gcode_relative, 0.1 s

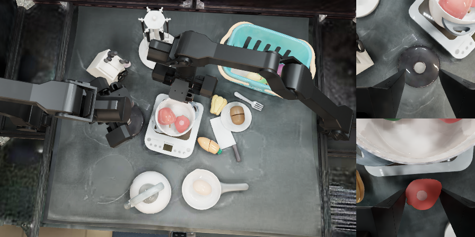R 108 6 46, -13 5 -99, 30 95 1, 44. L 8 185 108, 14 -27 -95, -88 -47 0, 48. Camera -169 13 908, 21 1 -98, 3 -100 0

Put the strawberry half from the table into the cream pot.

T1 G91 G1 X0.7 Y1.3 Z13.2 A2.1 B-0.5 C0.0 S33.5
